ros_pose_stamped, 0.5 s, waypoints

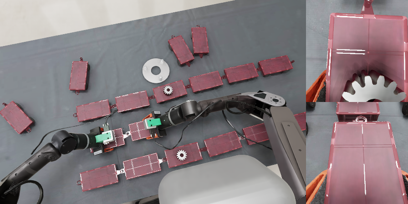R 356 68 53, 2 77 -64, 100 -2 0, 75. L 355 250 28, -2 -49 -87, -100 1 1, 75. Camera 214 82 923, 28 -8 -96, -26 -97 0
right_pose: {position: {x: 0.3559, y: 0.0684, z: 0.0534}, orientation: {x: -0.647, y: -0.635, z: -0.303, w: 0.294}}
right_gripper: {position: 0.0747}
left_pose: {position: {x: 0.3546, y: 0.2495, z: 0.0276}, orientation: {x: 0.681, y: -0.686, z: 0.176, w: 0.186}}
left_gripper: {position: 0.0747}

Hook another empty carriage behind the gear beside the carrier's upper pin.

right_pose: {position: {x: 0.3520, y: 0.0702, z: 0.0438}, orientation: {x: -0.646, y: -0.635, z: -0.301, w: 0.298}}
right_gripper: {position: 0.0615}
left_pose: {position: {x: 0.3546, y: 0.2500, z: 0.0277}, orientation: {x: 0.679, y: -0.688, z: 0.175, w: 0.185}}
left_gripper: {position: 0.0611}
